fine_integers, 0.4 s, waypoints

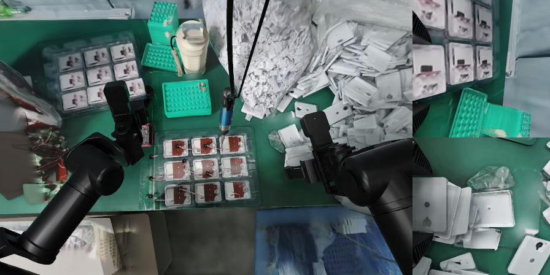R 520 -406 27, 16 0 -99, 28 -96 4, 73. L 753 76 22, 83 13 -54, 16 -99 0, 78. Camera 413 -138 755, 25 0 -97, 0 -100 0
51993,-40625,2712,30795,4470,2562,7339,75315,7572,2191,-26824,-2131,-14756,7847

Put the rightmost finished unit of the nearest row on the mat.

52021,-40723,2368,30850,4466,2641,7796,75219,7646,2101,-26832,-2065,-14778,7768
